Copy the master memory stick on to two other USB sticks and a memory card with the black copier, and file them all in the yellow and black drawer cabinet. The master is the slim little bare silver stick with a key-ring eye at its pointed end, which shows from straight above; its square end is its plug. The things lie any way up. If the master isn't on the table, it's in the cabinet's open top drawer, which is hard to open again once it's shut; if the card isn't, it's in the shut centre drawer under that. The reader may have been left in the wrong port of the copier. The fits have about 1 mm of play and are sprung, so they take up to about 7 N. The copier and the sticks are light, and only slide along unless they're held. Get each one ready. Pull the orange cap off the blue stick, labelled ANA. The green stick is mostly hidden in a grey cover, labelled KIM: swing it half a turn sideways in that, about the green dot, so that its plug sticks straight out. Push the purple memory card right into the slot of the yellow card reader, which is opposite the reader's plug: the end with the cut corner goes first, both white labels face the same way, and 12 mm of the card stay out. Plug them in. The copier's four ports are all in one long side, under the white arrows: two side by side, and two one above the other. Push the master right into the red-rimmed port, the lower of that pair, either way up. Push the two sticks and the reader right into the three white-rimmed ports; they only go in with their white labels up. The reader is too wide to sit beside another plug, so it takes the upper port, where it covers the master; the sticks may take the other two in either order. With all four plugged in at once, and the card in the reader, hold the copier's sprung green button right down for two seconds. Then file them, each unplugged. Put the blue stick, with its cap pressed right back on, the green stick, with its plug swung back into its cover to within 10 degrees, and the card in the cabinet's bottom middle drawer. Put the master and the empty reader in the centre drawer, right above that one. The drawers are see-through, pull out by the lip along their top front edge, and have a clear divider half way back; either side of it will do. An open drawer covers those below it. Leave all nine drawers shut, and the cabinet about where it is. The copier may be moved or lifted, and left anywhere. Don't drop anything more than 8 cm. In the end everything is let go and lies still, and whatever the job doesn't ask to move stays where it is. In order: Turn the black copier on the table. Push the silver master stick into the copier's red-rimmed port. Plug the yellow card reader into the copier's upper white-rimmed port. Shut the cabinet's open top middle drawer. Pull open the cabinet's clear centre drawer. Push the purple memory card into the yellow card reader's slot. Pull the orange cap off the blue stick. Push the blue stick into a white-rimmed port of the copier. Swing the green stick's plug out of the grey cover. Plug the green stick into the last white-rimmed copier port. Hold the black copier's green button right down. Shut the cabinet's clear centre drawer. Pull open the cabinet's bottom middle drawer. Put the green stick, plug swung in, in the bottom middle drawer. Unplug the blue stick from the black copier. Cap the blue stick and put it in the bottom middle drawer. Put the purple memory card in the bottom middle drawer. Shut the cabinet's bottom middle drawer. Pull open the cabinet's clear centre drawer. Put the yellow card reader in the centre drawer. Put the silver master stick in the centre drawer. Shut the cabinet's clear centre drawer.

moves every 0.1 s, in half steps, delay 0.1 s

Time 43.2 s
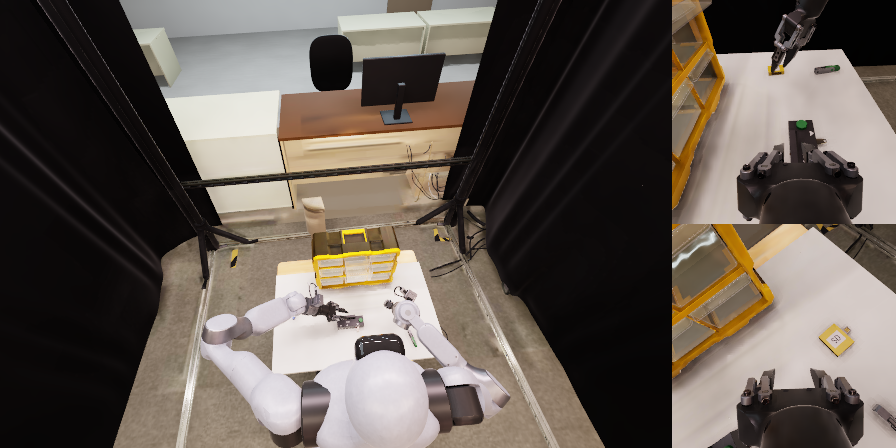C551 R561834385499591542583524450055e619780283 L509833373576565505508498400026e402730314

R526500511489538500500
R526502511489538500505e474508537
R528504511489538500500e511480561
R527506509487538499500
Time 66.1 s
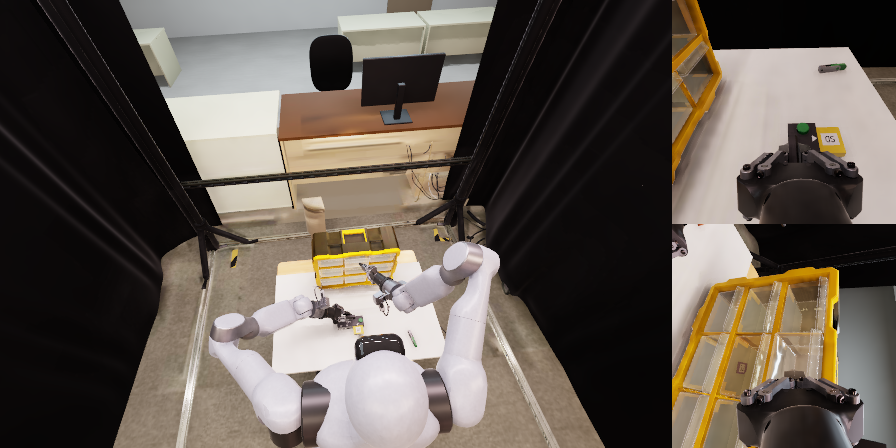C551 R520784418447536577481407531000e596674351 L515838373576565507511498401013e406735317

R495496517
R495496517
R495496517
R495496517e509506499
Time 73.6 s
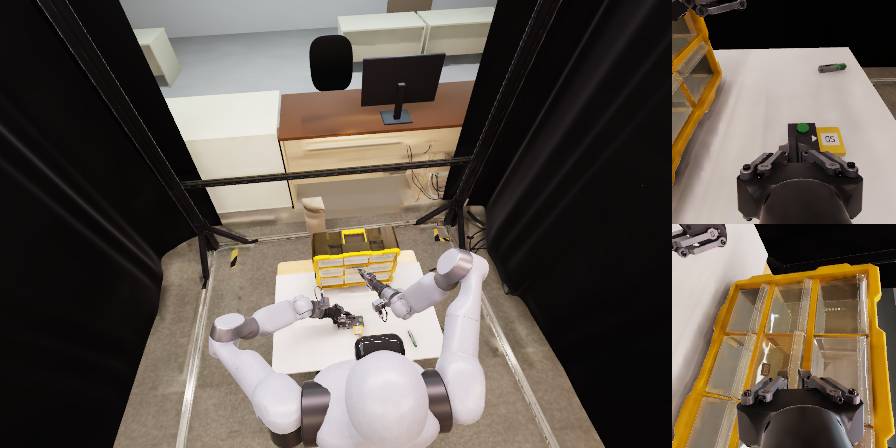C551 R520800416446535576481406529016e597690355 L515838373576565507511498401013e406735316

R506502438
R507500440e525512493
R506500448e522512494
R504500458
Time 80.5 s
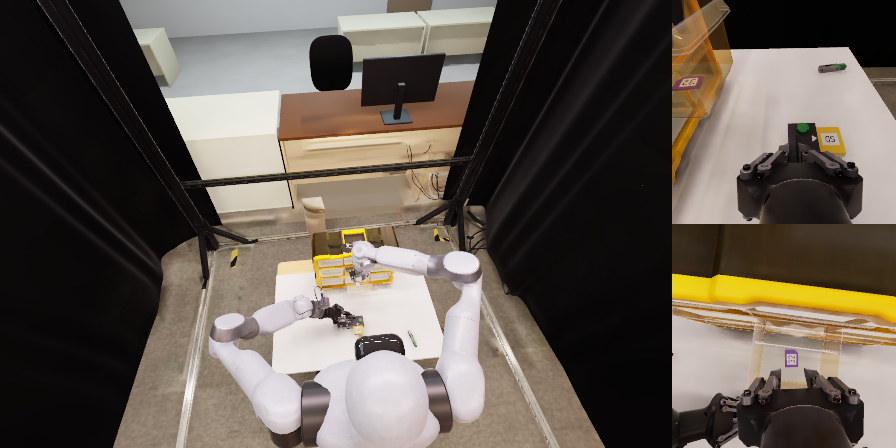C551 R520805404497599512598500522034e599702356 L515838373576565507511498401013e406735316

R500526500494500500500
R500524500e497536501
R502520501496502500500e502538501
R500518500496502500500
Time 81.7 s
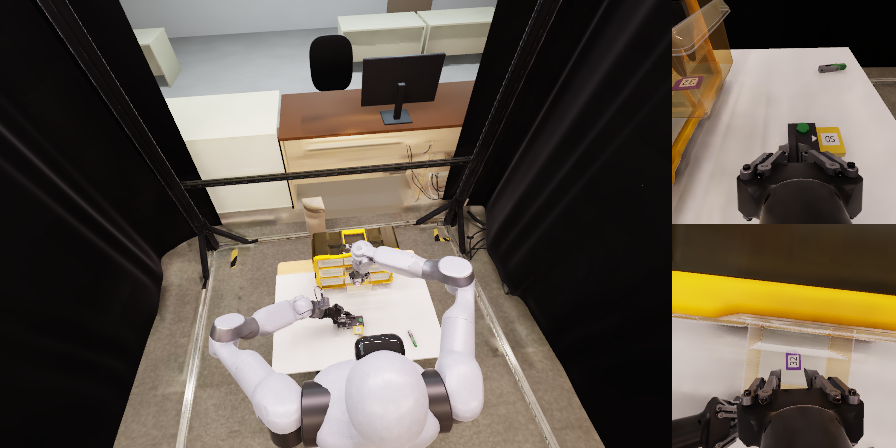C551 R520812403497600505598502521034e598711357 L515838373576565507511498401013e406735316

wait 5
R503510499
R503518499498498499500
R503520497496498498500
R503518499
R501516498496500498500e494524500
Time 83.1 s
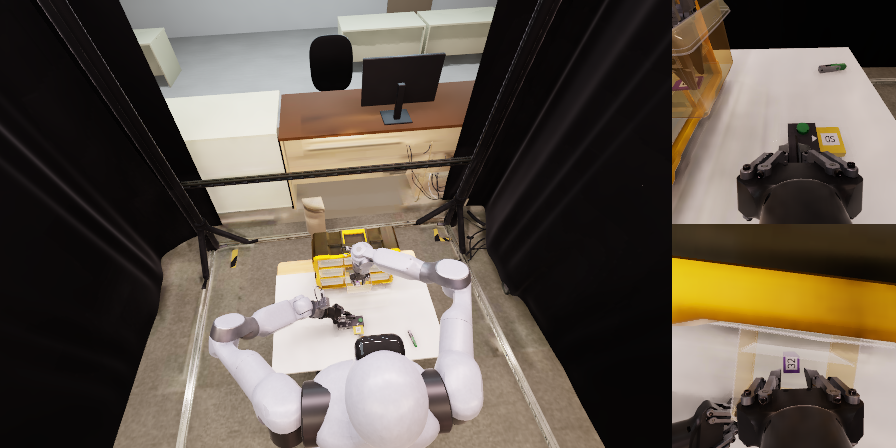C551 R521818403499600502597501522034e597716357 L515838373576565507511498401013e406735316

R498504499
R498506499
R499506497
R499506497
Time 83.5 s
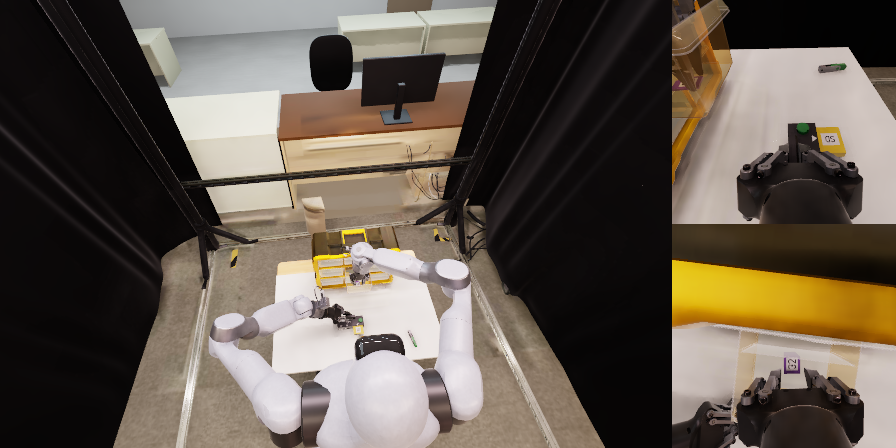C551 R521818404498600503597501522034e596716357 L515838373576565507511498401013e406735316

R500506496
R500506496
R500506496
R500506496
R500506496
R500506496
R500506496
R500506496
R500506496
R500506496
R500506496
R500506496
R500506496498500499495
R500504496498500499495
R500504496498500499495
R502502494
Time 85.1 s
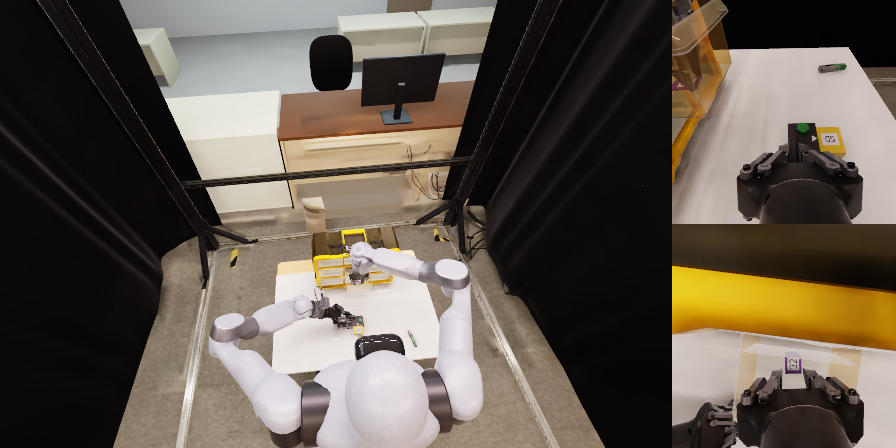C551 R520818404498600503597501522030e596716357 L515838373576565507511498401013e406735316

R502502496500500500490
R503502497500500500491
R503502497501500498494
R504502500
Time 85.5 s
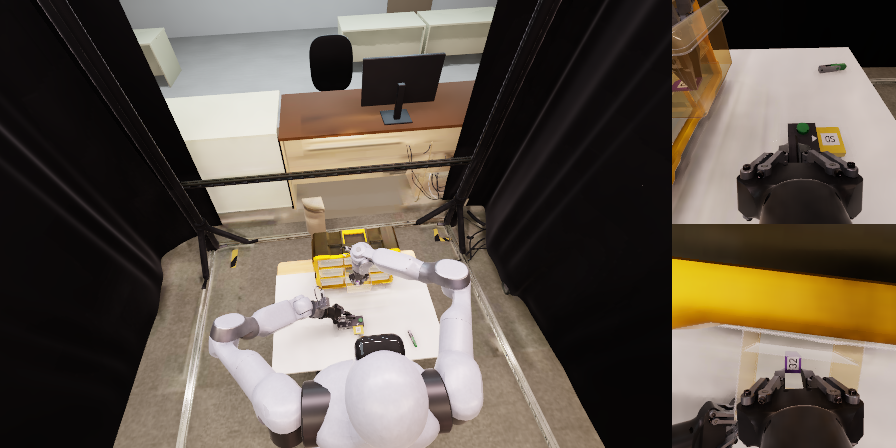C551 R520818403498600502598502522023e596716357 L515838373576565507511498401013e406735316

R504502500
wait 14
R502462501511498500500
R504422502521498502500
R492390503526498504500
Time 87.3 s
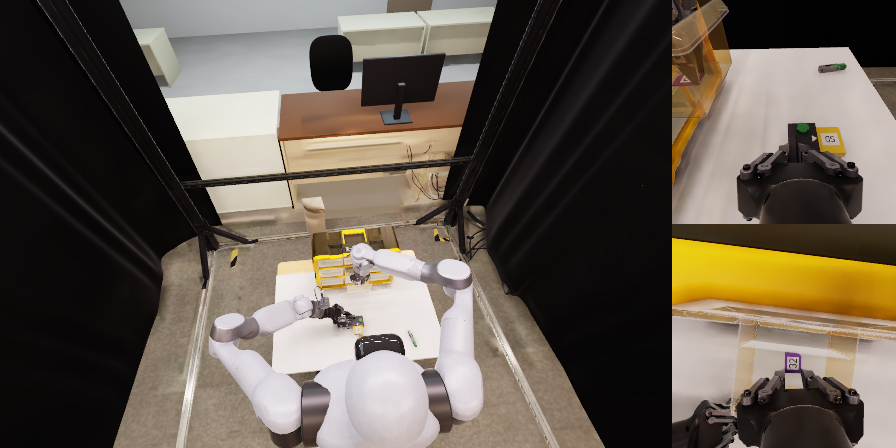C551 R522815403499600507598499522023e599714356 L515838373576565507511498401013e406735316

R488386504526498504500
R488408476521492507500e546476482
R491430453518488508500e552486478
R489464433512486507500
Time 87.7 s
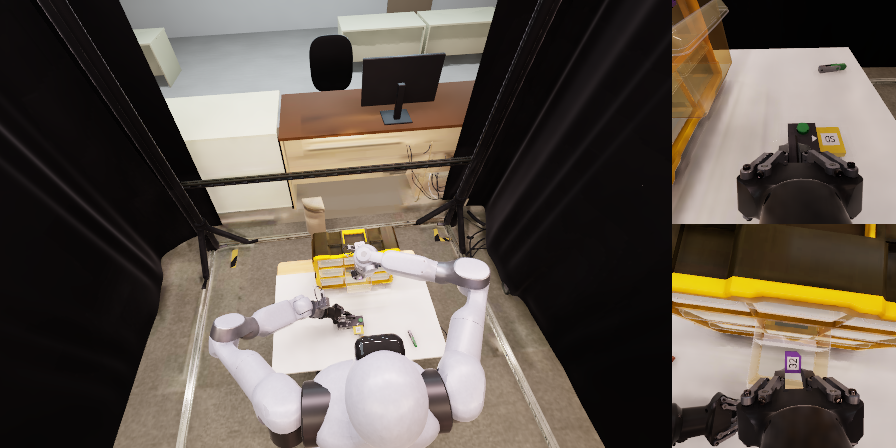C551 R522797401496597523597498524023e608707353 L515838373576565507511498401013e406735316

R489482426508484506500
R494490426507484505500
R494492448503488503500
R494502446501492503500
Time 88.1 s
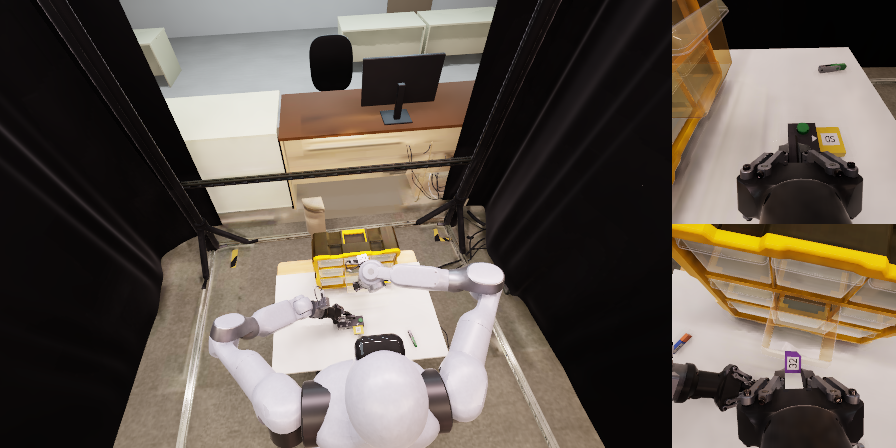C551 R521794386491596527594500534023e616707349 L515838373576565507511498401013e406735316

R497508440503494503500
R497514429500492504500
R497524434497494503500
R497536438496500500500
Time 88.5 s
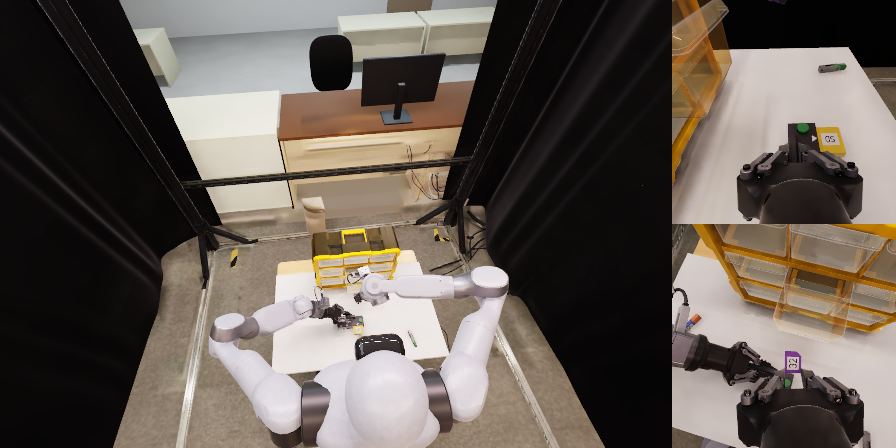C551 R521798374488596526593501537023e619710347 L515838373576565507511498401013e406735316

R498540443494502500500
R495544448492504499500
R495550455492508499500
R495556455490508498500
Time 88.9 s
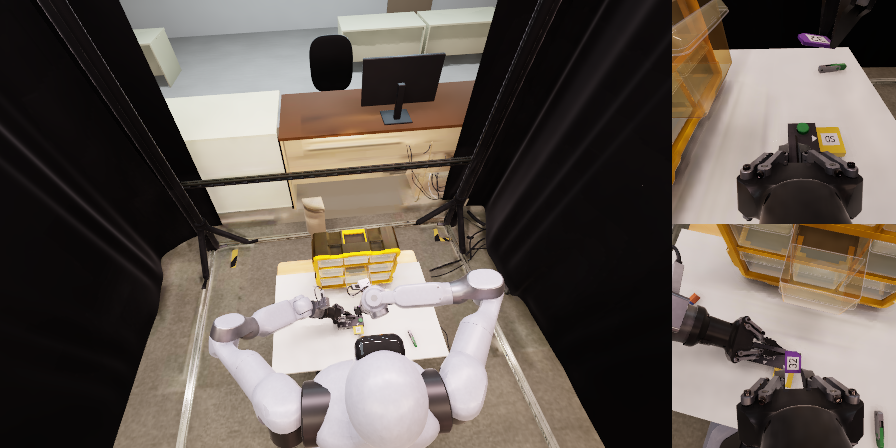C551 R521808363490597521595502532023e618715348 L515838373576565507511498401013e406735316

R496534472494504500500
R498534478494506498500
R496546472492510499500
R496560462488512497500
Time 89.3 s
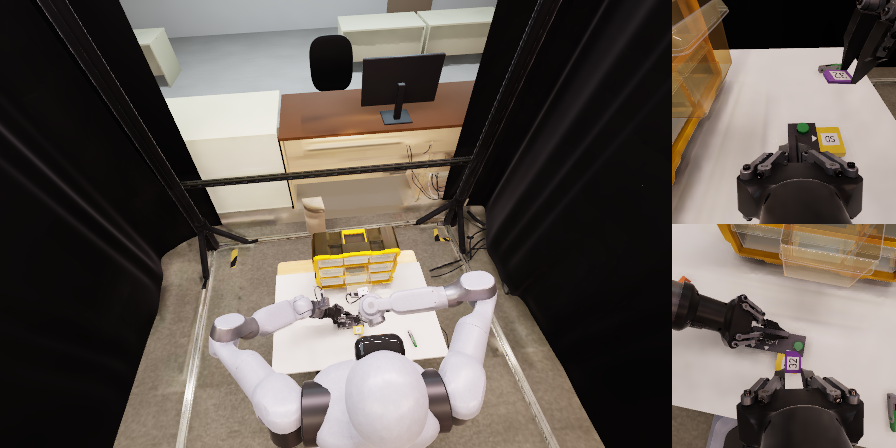C551 R521818356493599515596502528023e615720349 L515838373576565507511498401013e406735316

R498538478494508500500
R497538475494508498500
R497548471492510499500
R496558462488510497500
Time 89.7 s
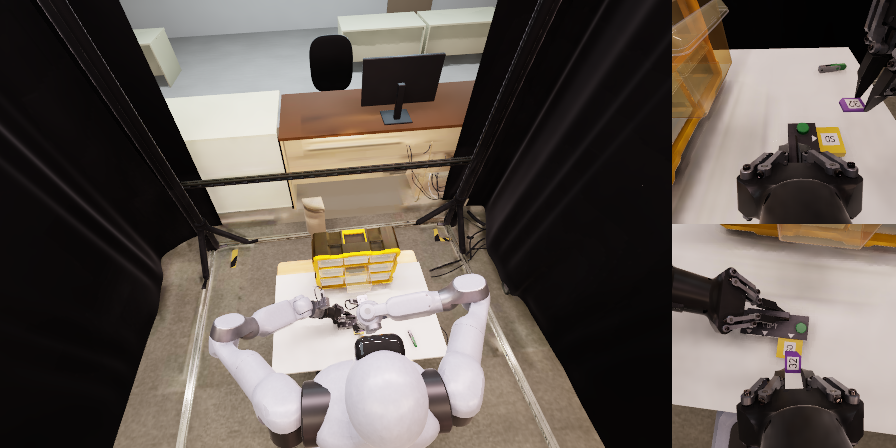C551 R521828349496599509598502521023e612726349 L515838373576565507511498401013e406735316

R498538478493508497500
R496532483494506500500
R496534488496506500500
R497534486496506498500
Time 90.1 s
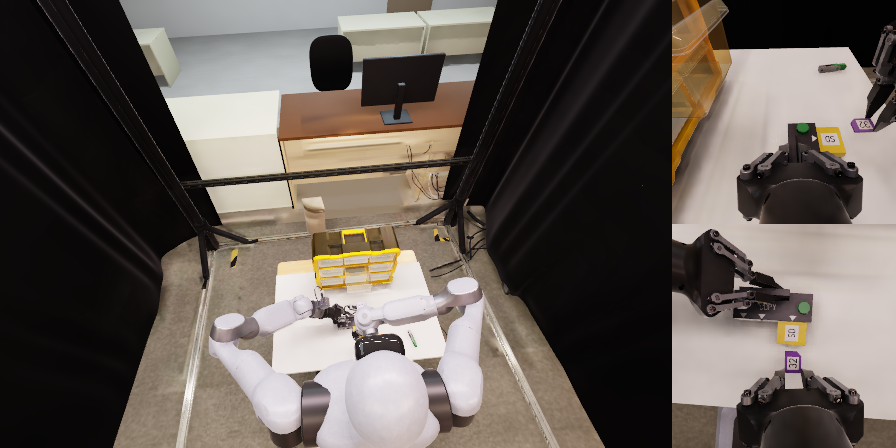C551 R522837344498600504599501516023e609732348 L515838373576565507511498401013e406735316

R495526491496506498500
R495518496
R494514498497504501500e499518493
R493508506e500514494
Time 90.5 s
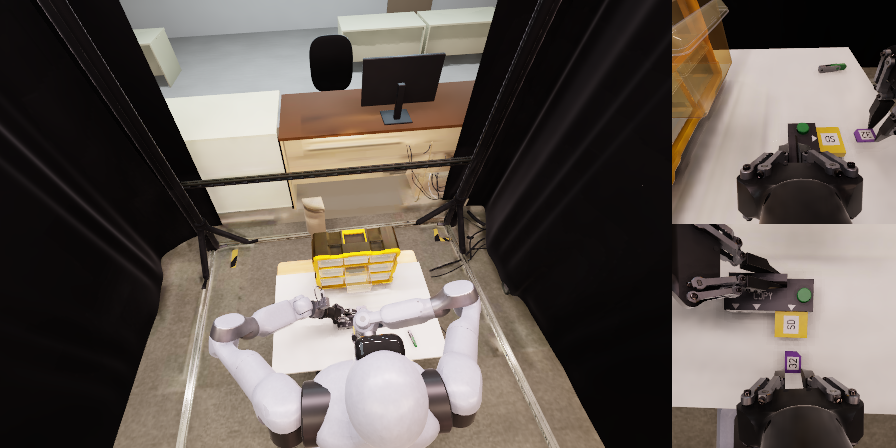C551 R522841341499600502599501514023e608735348 L515838373576565507511498401013e406735316

R493502517
R494500524
R493500523
R491498522
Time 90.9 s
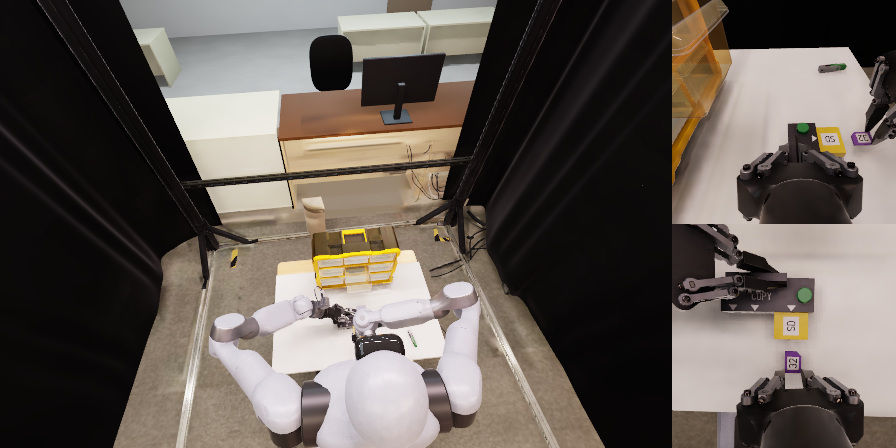C551 R522843343499600501599501513023e608737347 L515838373576565507511498401013e406735316

R491496516
R494494510
R492494508
R492494508
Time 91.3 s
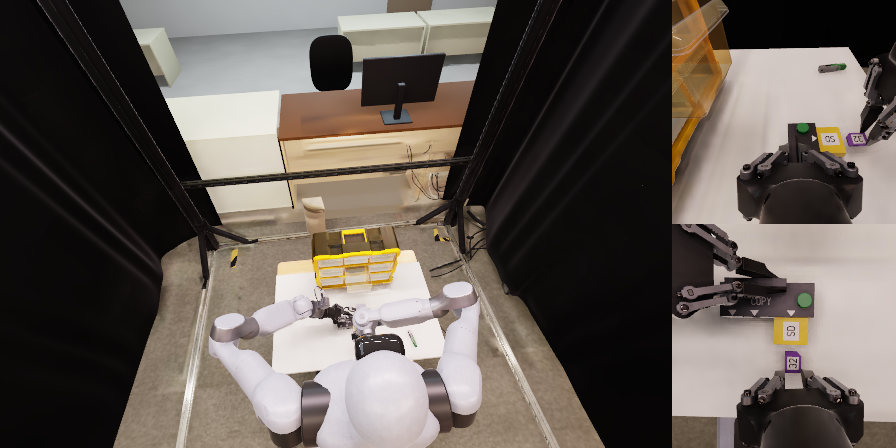C551 R522843344499600501599501513023e608737347 L515838373576565507511498401013e406735316

R494494508
R494494508
R495494507
R497496503
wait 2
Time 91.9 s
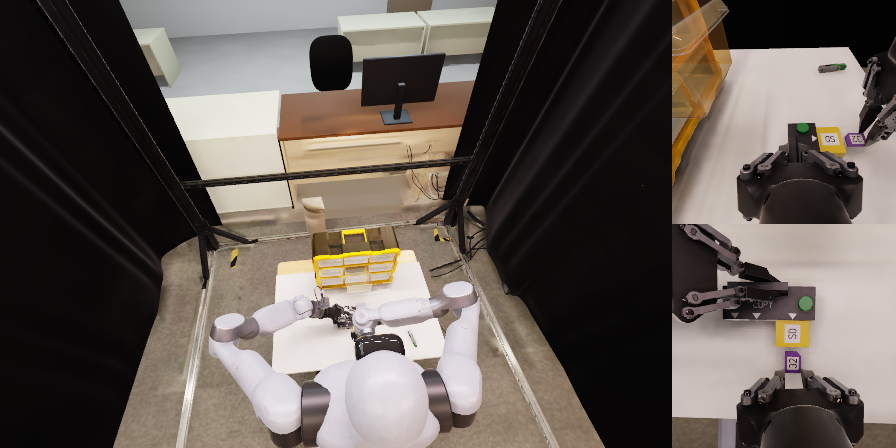C551 R521843345499600501599501513023e608736348 L515838373576565507511498401013e406735316

hold
R497500503
R495498507
R495498511
R497500512
R500502511
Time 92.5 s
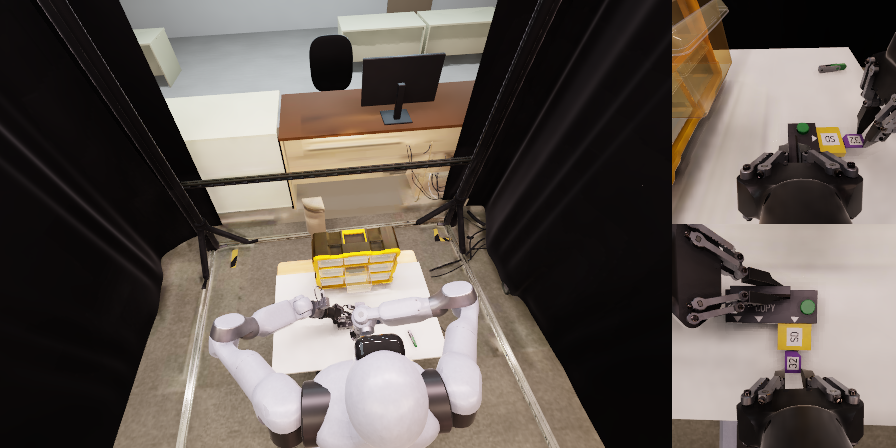C551 R520842347499600502599501513023e607736348 L515838373576565507511498401013e406735316

R501500509
R500500511
R500500511
R499500508
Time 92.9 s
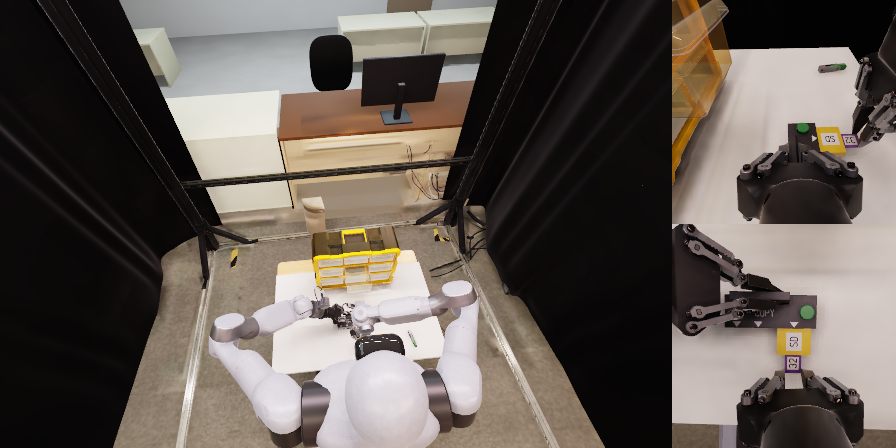C551 R520842348499600501599501513023e607736348 L515838373576565507511498401013e406735316

Re502510496
Re502510494
hold
hold
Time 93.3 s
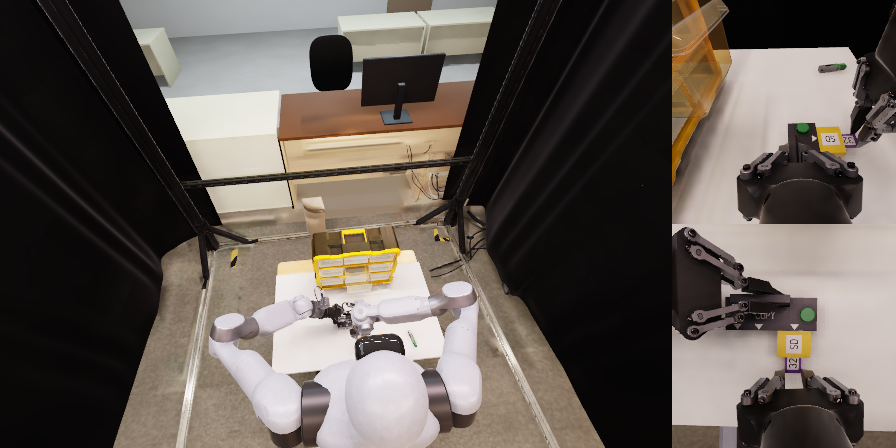C551 R520842349499600501599501513023e607737348 L515838373576565507511498401013e406735316

hold
R501502507
R499502513
R500500511
R499498513
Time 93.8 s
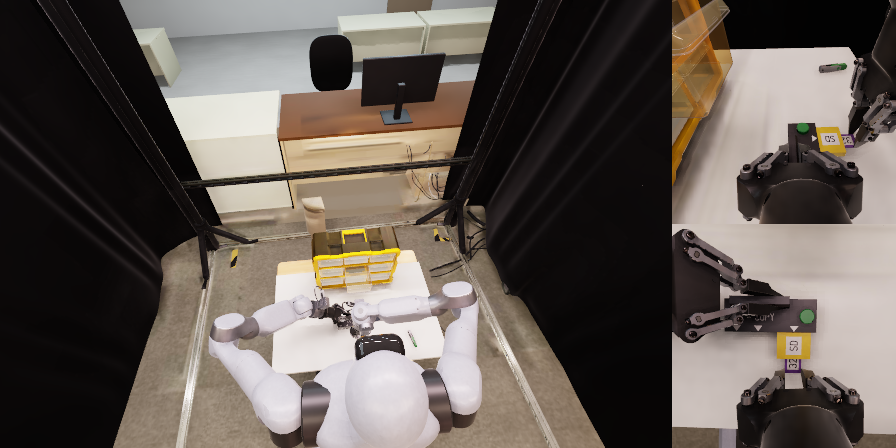C551 R520843350499600501599501513023e607737348 L515838374576565507511498401013e406735316

R498498514
R499498513
R497498512
R496498514
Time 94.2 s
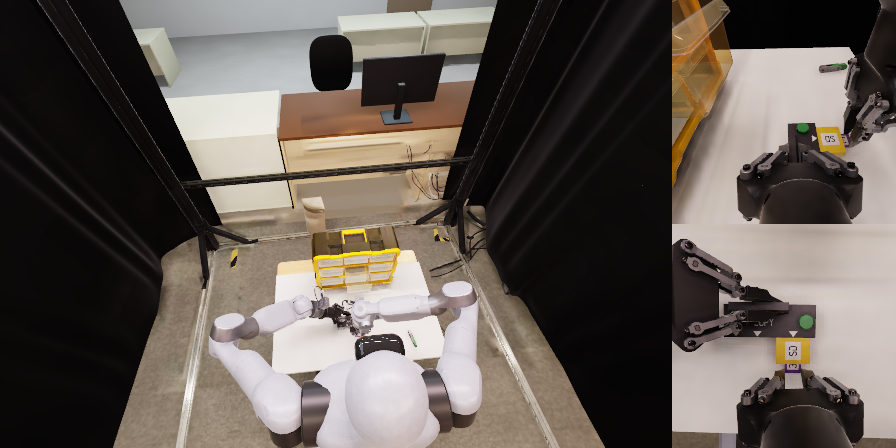C551 R520843352499600501599501513023e607737348 L515838374576565507511498401013e406735316

R496498514
R498498510e502508496
R499498508e502508496
R499498508
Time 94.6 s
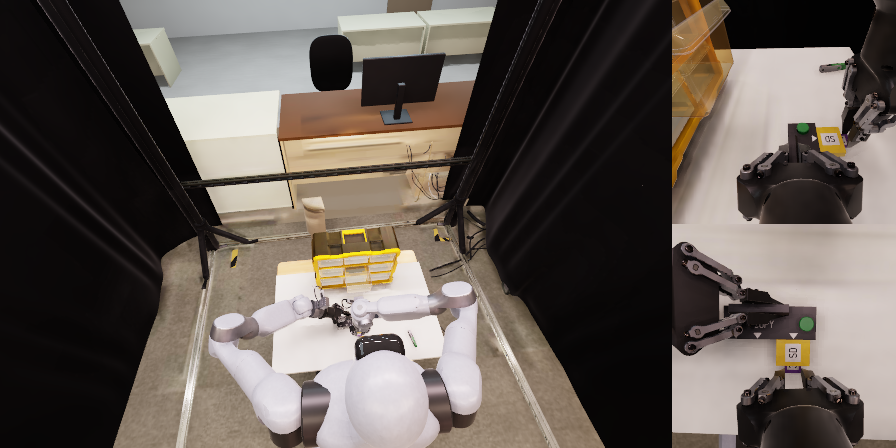C551 R520843352499600501599501513023e606737348 L515838374576565507511498401013e406735316

R499498508
R499498508
R500498506
R500498506
R500498506 L503500497
R500500504 L503500497
L502500496
L502500494
L502500494
L502500494
R500498500500500500511 L502500494
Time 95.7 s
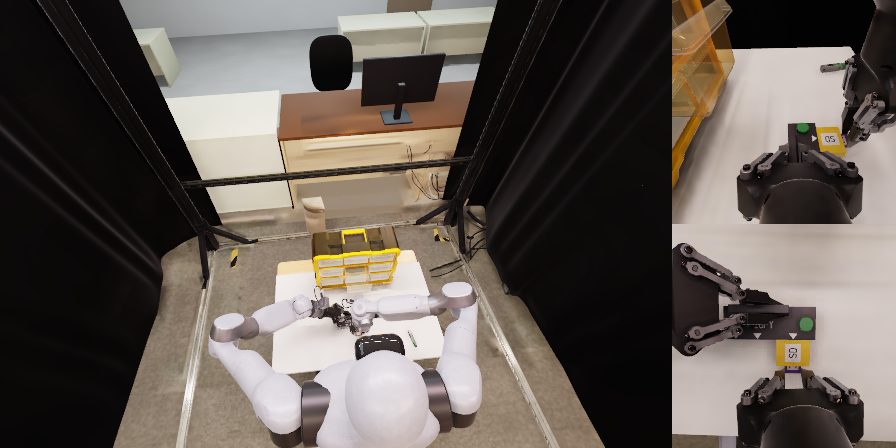C551 R520843353499600501599501513023e607738348 L515838374576565508512498401013e406735316

R501498498500500500511 L502500494
R501500492500500500507 L501500498500500500514
R504502491 L501500498500500500514
R506476485502496501500 L498500499500500500511
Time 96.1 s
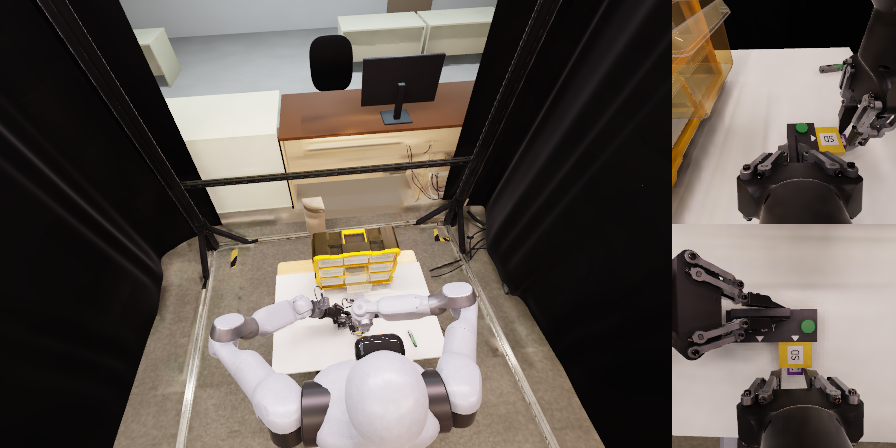C551 R519842354498600502599502512033e607737347 L516838373576565507511498401019e406735316

R509452478503490503500 L495500502
R513458484506480507500 L471482507502496501500
R517480490510474508500 L448462506501494503500
R519496486506480507500 L451464508
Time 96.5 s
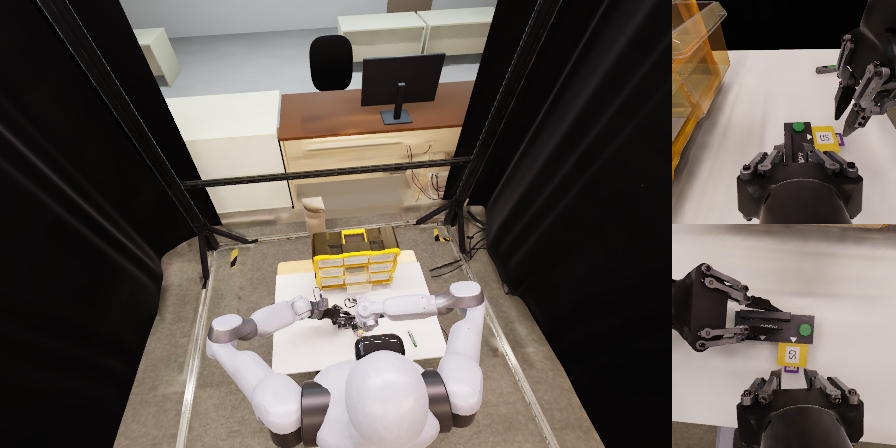C551 R521835354494600508598504521033e613733346 L513836372576565507512497401025e404733315

R521496487508478508500 L453472513495486507500
R525496493511472511500 L441478517491474511500
R528496490512468512500e566488456 L430480523492470514500
R528496490512468512500e565488453 L433484520492470514500
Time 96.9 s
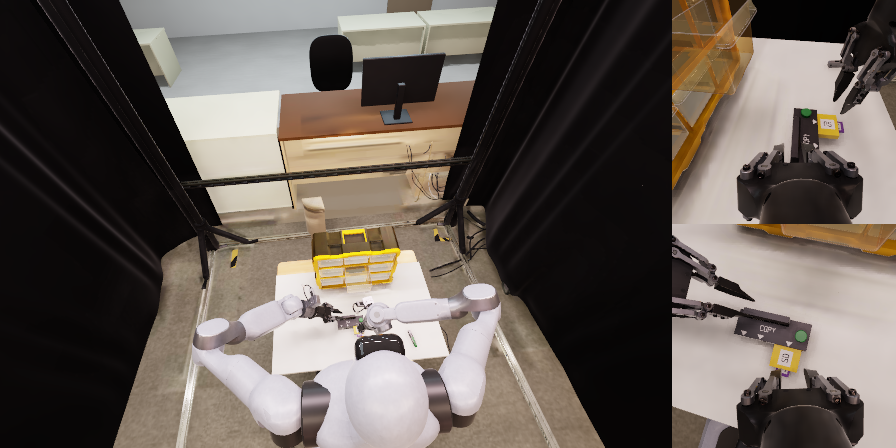C551 R525833357484597516592508538033e623730341 L501833374570570513525493403025e397727308

R526498485510468513500 L434488523490468513500e475490461
R529498488511468511500 L434490524489468515500e479494463
R529496493512470512500 L434492523491468516500
R527496492512470512500 L434492523492468514500
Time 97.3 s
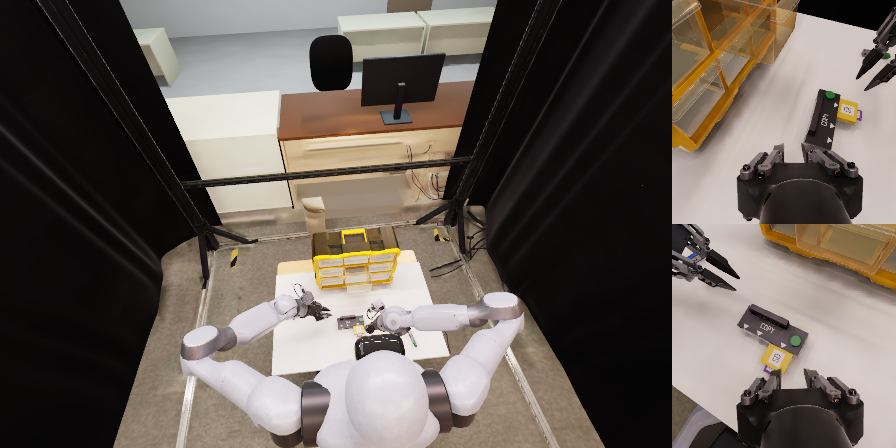C551 R530831359470593522579511560033e635726331 L486832377557579521547490412025e393725302

R530498491511470511500 L432494522490468513500
R527498492512470512500e538462461 L432492524491468516500
R530498495512470512500e533464462 L432492524491468516500
R532500496512470512500 L432492524491470516500
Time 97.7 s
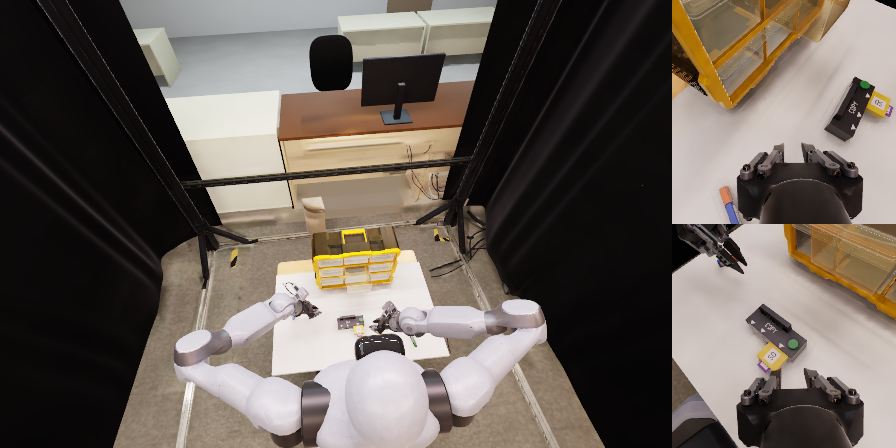C551 R534829360456586525562510578033e644720322 L473832379543587525567489426025e391723298

R532500500512472512500 L429496525491470516500e500480506
R532502500512472512500 L429498525491468516500e501478513
R531500504513474510500 L425508523491470516500
R529502503510478508500 L438512520492474514500
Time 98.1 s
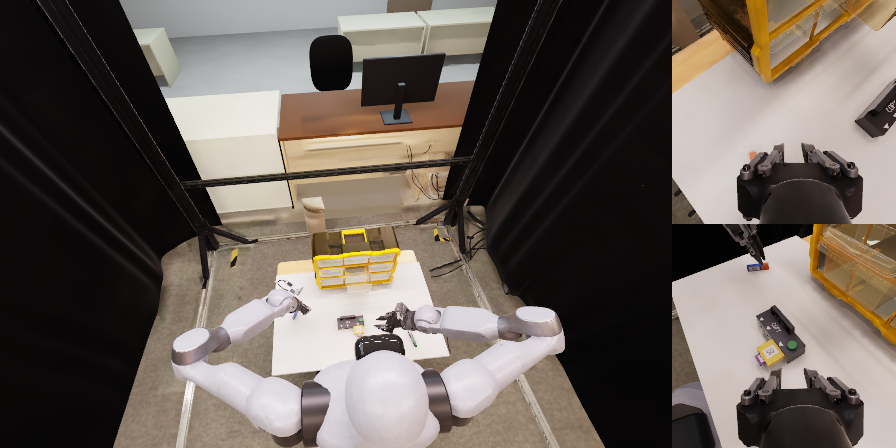C551 R540827362441577523540503591033e649715314 L457833383525593526584492446025e391720299

R520502500506484507500 L454510518494480510500
R512506496501494503500 L465512516496486509500
R504506491 L466516514497488507500
R500506489 L470516509498490506500e510480524
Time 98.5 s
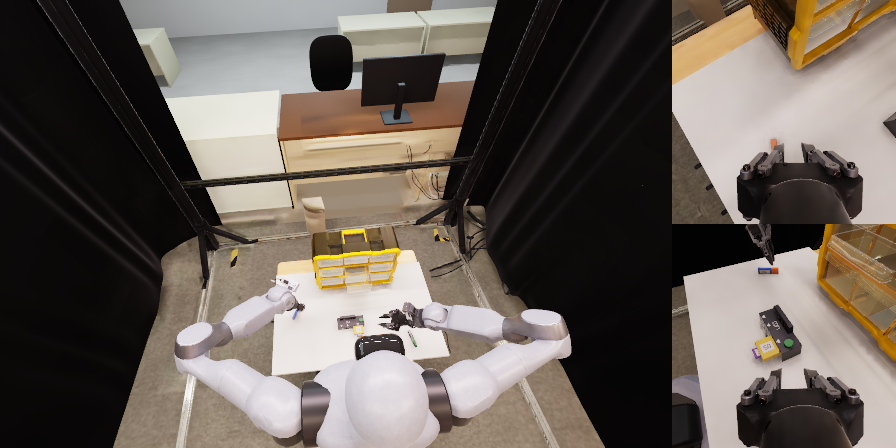C551 R542827364437575522533501594033e651714312 L450836384517596524590495456025e392718303

R500506489 L475512509498490506500e511474526
R500506489 L476508510498492506500
R499504493 L480508511500494504500
R498502495 L481508509500494504500
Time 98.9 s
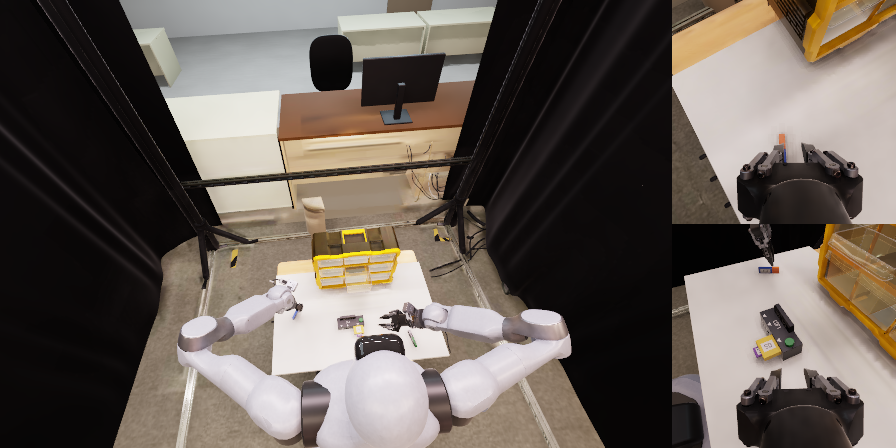C551 R542827363437575521534502594033e651714312 L447839385513596523592497461025e394715307

R498502495 L484510506498494504500e513476525
R497500497 L484508506498494504500e516468530
R497500497 L481500509
L486498507
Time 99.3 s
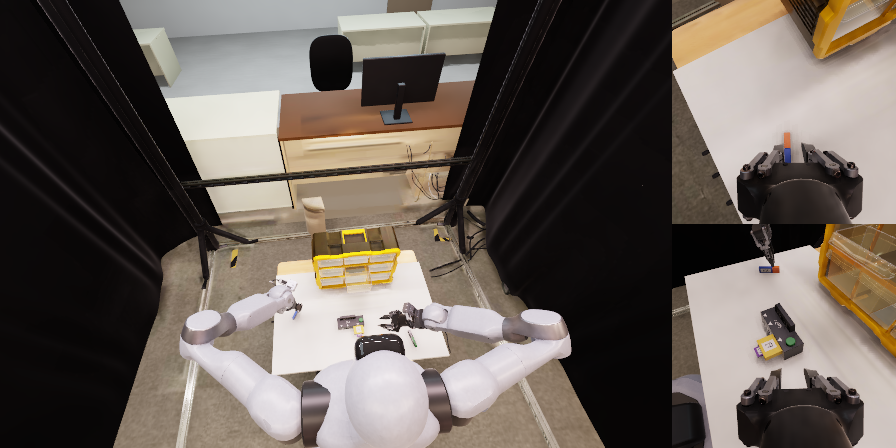C551 R542828363437575521534502594033e651714312 L445841385511597522593498463025e396712310

L492498508e504490506
L494496508e504490506
L495496507
L498498504
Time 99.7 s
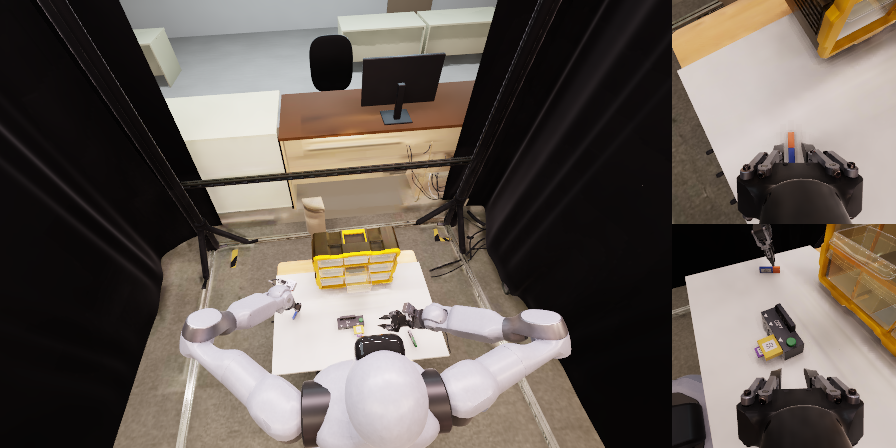C551 R542828363437575521534502594033e651714312 L444840386511597523593498464025e396711311

hold
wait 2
L500512504
L501520507
L500524504
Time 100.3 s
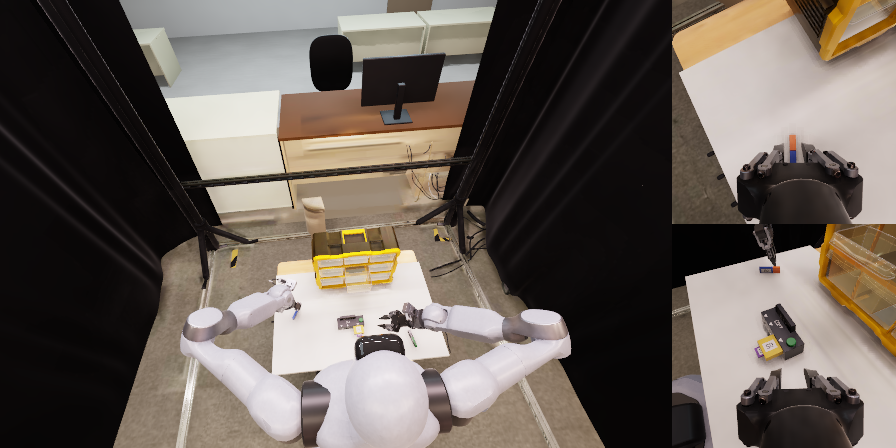C551 R542828362437575521534502594033e651714312 L445842387510597523593498464025e397711313

L500520504e521486528
L500512500e520476530
L497508501499502502493
L497512503499502502493
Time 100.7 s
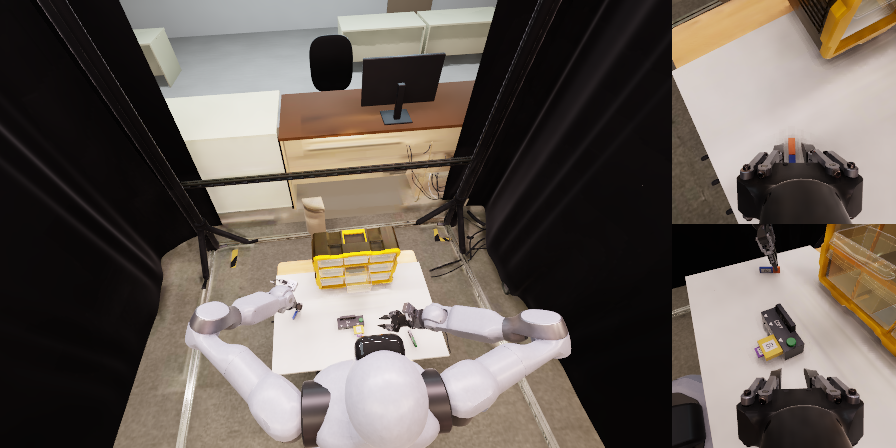C551 R542828362437575521534502594033e651714312 L445845388510597523593499464024e400710317

L502516505500500500494
L502512501e514490519
L501508498e516482520
L498504499
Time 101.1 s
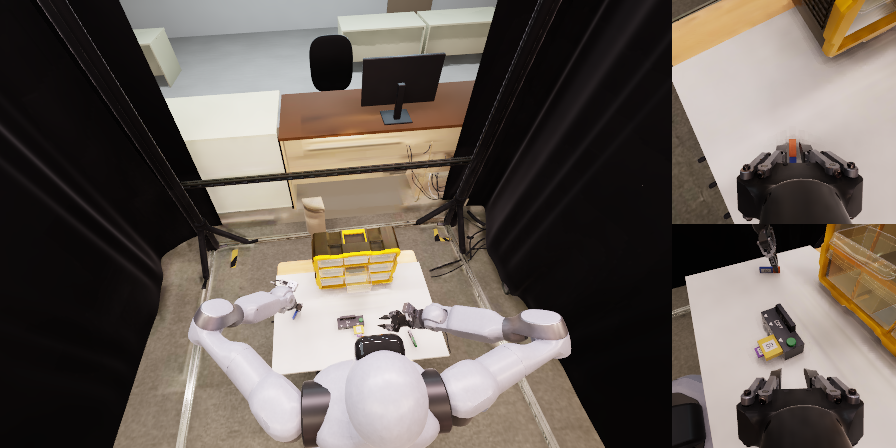C551 R542828362437575521534502594033e651714312 L445847388511597523593498464019e402709319

L496504498499502502482
L498502499500500500482
L500500500500500500490
L500500500500500500492
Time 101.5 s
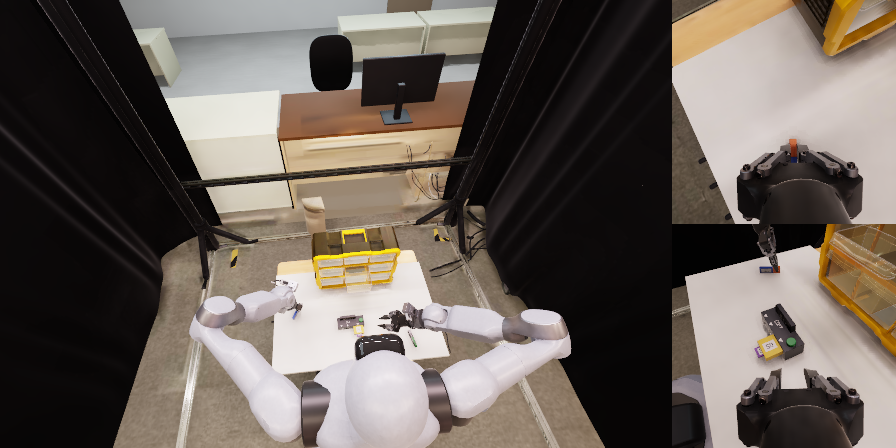C551 R542828362437575521534502594033e651714312 L445847388510597523593499464009e402707320

L501500498500500500492
L501500498500500500492
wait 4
R485496494493512506500 L510472496500498496492
R468494489486522514500 L520444493501496492492
R461492484482524516500 L544448488503492482492
R466492488485522515500 L567468480504488474492
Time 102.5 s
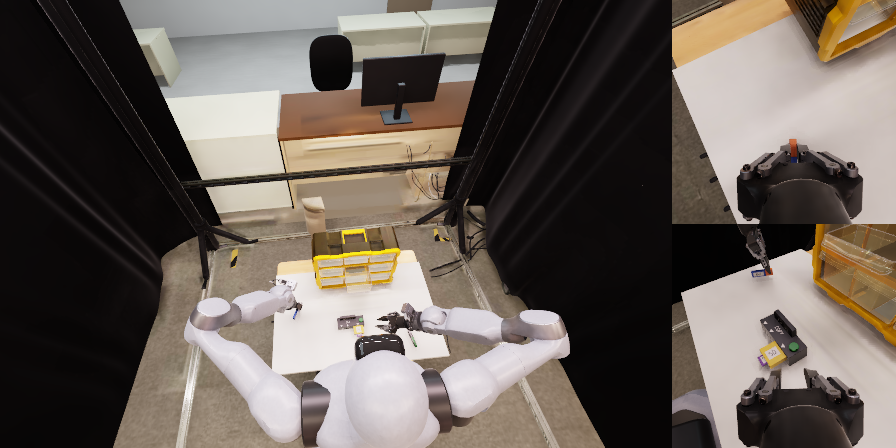C551 R538827361435573522543511589033e650715312 L447841387514596524594495466009e400705317

R476494490489516511500 L555486477502490479492
R474494489489516511500 L555486477502492479492e489500485
R469490491488520514500 L566482477504488476492e487504479
R472492489489516511500 L551486476501490481492
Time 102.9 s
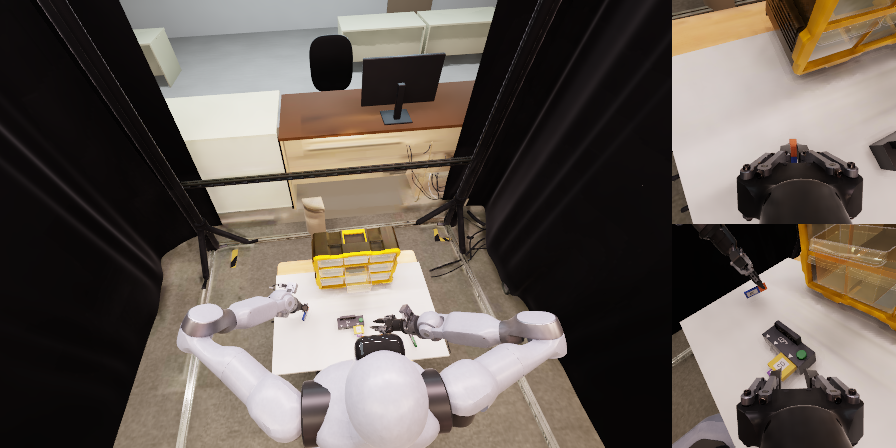C551 R531825359432568526555525579033e650718313 L461836383529591529594478475009e396706312

R474494489489516511500 L554486475502492479492
R469492491486520514500 L563480479504488476492
R474494489489516511500e498522495 L554486475502490479492
R473492491489518511500e499524493 L556486475502492479492
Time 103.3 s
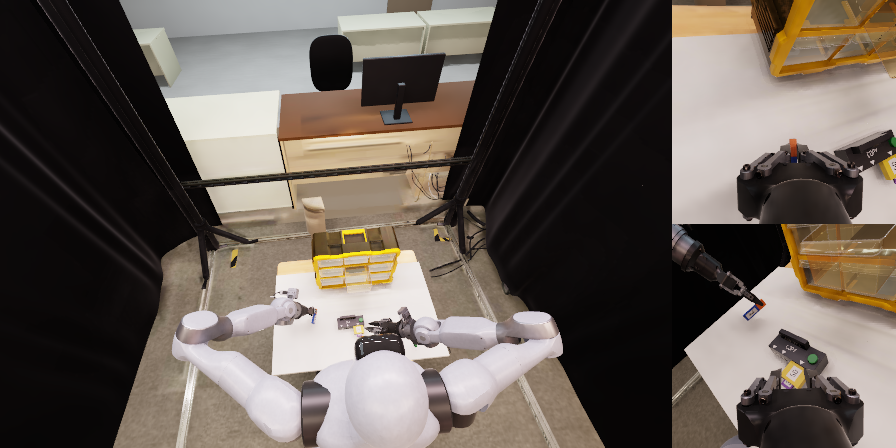C551 R527825357430566528562535570033e649721313 L470834379538586532592466481009e394708308

R472492490486522514500 L565482475504488476492
R474492489489516511500 L556486475502490479492e490526478
R474494489489516511500 L556486474500492478492e490528476
R469492491488520514500 L563480479504488476492
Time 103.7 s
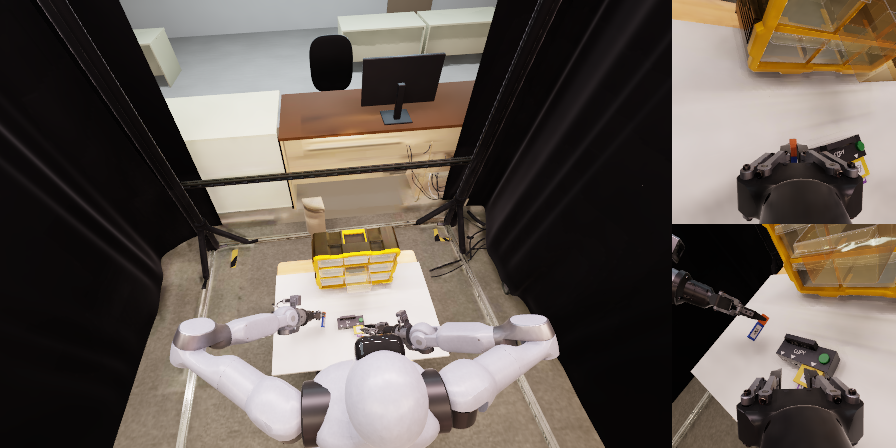C551 R522823355429563532567546558033e648725313 L480831374548579537587453487009e392711304

R474494489489516511500 L555484477502490479492
R474494489489516511500 L555486473502492479492
R473490493488518512500 L554482479503490477492
R474492489489516511500 L554486475500492478492
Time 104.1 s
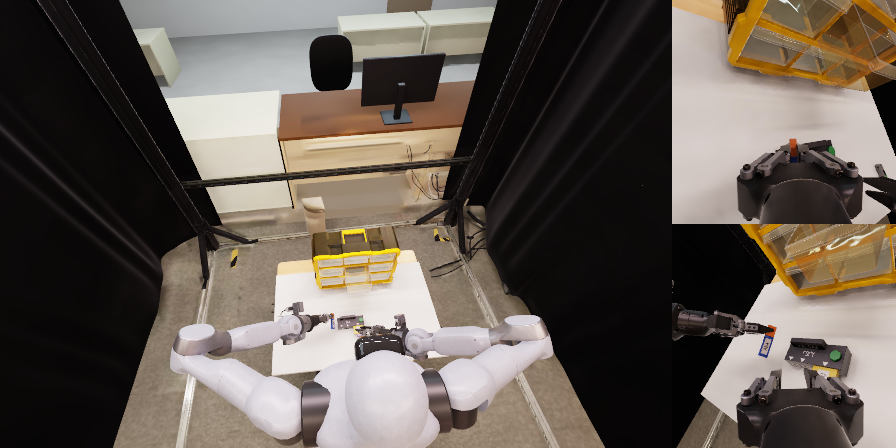C551 R516822353429560537570558542033e646729314 L493827370557569544579439493009e391716301

R486496496495510507500 L531492487501494487492
R487496495496508505500 L526494489501496492492
R488496497495510507500 L531490489502496490492
R486494496495508507500 L531490487501496487492e501522492
